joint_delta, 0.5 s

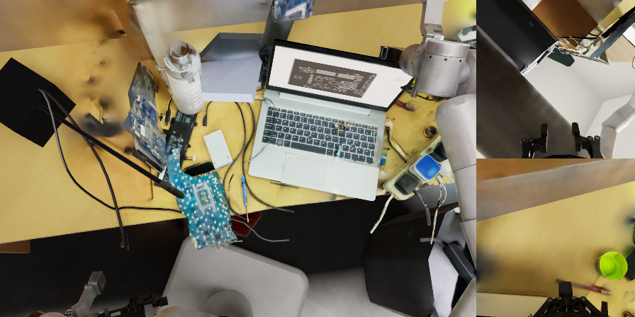R joints 87 21 -88 -50 110 50 -27, 697 -170 215, 57 10 -82, 18 -98 0, 0. L joints 79 39 -2 -105 -113 52 -38, 30 153 52, 50 -84 -19, 70 26 67, 33. Camera 189 24 1000, 23 7 -97, 30 -96 0

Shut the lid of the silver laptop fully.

R487577520356559483402500 L500500500500500500500501
